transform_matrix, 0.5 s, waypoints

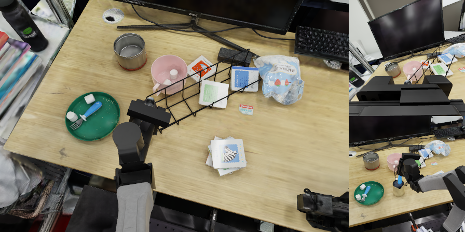R 428 141 156, 99 6 -15, 2 -96 -28, 22. Camera 151 -7 753, 40 11 -91, 26 -97 0
matrix: 0.164 0.017 0.986 0.428 -0.275 -0.959 0.063 0.141 0.947 -0.281 -0.153 0.156; gripper: 0.022

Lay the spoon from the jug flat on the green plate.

matrix: 0.191 0.031 0.981 0.428 -0.267 -0.960 0.082 0.139 0.945 -0.278 -0.175 0.190; gripper: 0.016
